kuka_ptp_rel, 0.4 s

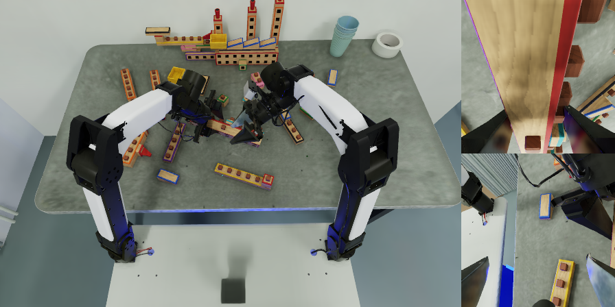R joints 26 107 93 -66 -55 -45, 286 -12 189, -28 77 -57, 88 -3 -47, 86. L joints -28 109 85 -41 19 -96, 378 38 97, 18 -48 -86, 86 -34 37, 43. Camera -125 -9 823, 48 1 -88, -1 -100 -1

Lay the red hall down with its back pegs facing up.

R: PTP_REL {A1 -5.47, A2 8.04, A3 16.32, A4 -14.90, A5 -0.92, A6 -4.30}
R: GRIP(86.4)
L: PTP_REL {A1 -1.77, A2 -7.74, A3 -10.97, A4 10.98, A5 -3.55, A6 2.88}
L: GRIP(0.0)
